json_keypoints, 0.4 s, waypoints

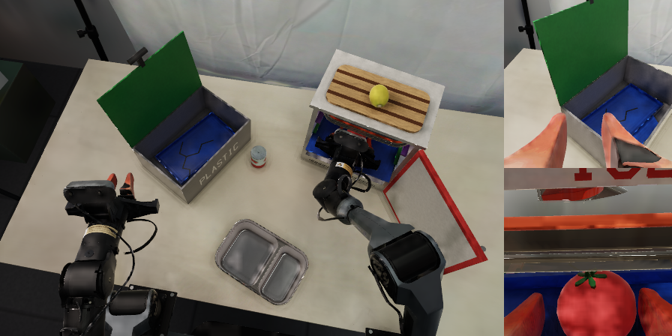R 499 -149 148, 93 -26 -27, -27 -96 -1, 69. L 214 335 314, 90 18 -39, 19 -98 -1, 25. Camera -19 33 970, 42 7 -90, 17 -99 0
{"right": {"points": [387.2, -118.4, 180.2, 510.4, -106.2, 148.0, 486.7, -191.9, 147.4]}, "left": {"points": [106.0, 313.5, 360.3, 218.7, 313.5, 313.3, 210.0, 357.4, 313.9]}}

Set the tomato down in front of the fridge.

{"right": {"points": [392.4, -120.7, 182.1, 516.1, -108.4, 151.1, 492.1, -194.7, 150.6]}, "left": {"points": [106.2, 313.7, 360.0, 219.0, 313.0, 313.0, 210.1, 358.2, 313.6]}}
